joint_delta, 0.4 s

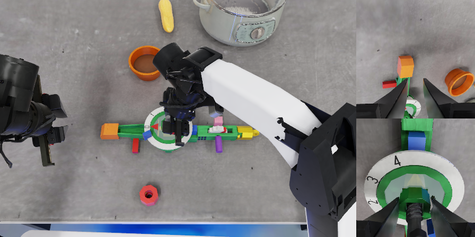R joints 42 120 101 -59 -11 130, 320 21 70, -1 25 -97, -100 -3 0, 34. L joints -14 66 60 -55 2 -114, 271 232 163, 41 -13 -90, 90 21 38, 18. Camera 4 -1 706, 46 0 -89, 3 -100 2

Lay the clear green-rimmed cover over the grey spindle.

R499500498502498500513 L500500500500500500501
